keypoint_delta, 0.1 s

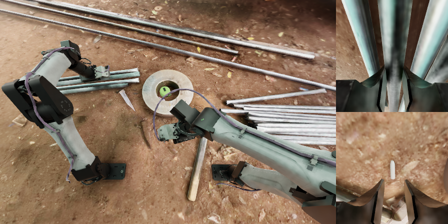R 71 553 86, -33 94 -7, -27 -2 96, 32. L -475 586 418, -1 97 25, 16 24 -96, 23. Camera 612, 0 94 33, 100 0 0

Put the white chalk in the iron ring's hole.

R499516500518505496514506504 L500500500496495522504506478
